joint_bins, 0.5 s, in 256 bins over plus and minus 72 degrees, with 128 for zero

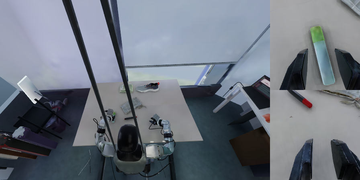R joints -21 -47 -2 4 18 23 67, 306 -166 67, 41 74 -54, 87 -49 -1, 26. L joints -32 42 6 -13 -42 82 2, 344 221 49, 65 -11 -76, -18 -98 -1, 37. Camera -129 -52 1052, 63 4 -77, 4 -100 -2

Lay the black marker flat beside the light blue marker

128 128 128 128 128 128 128 76 117 147 97 132 125 105 100 110
